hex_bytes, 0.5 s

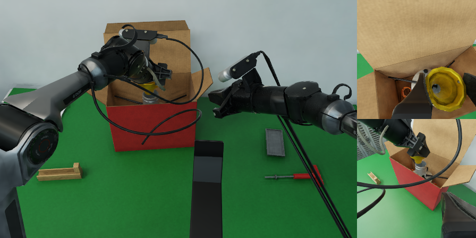R 85 504 583, -65 46 61, 69 0 73, 0. L -77 522 686, 14 72 68, 98 -1 -19, 59. Camera 752, 0 70 71, 100 0 0

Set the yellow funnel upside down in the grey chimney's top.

800800800800800800FFF7EA7FC80980080080098D
